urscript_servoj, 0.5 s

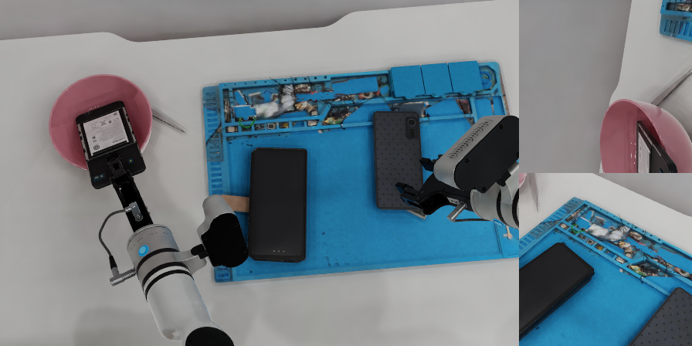R joints 43 61 13 93 38 -11 -133, 391 -223 108, 45 32 -83, 61 -79 3, 42. L joints -39 -123 -23 -62 29 82 152, 451 178 96, 83 32 -45, -44 -12 -89, 32. Camera 162 19 939, 30 -4 -95, -12 -99 0
servoj([0.7444, 1.0595, 0.2321, 1.6266, 0.6597, -0.1977, -2.3293]) # right
rq_move(83) # right
servoj([-0.6752, -2.1498, -0.4034, -1.0851, 0.4986, 1.4239, 2.6605]) # left
rq_move(123) # left

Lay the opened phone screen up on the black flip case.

rq_move(79) # right
servoj([-0.7105, -2.1446, -0.3651, -1.0750, 0.4502, 1.4349, 2.6260]) # left
rq_move(255) # left
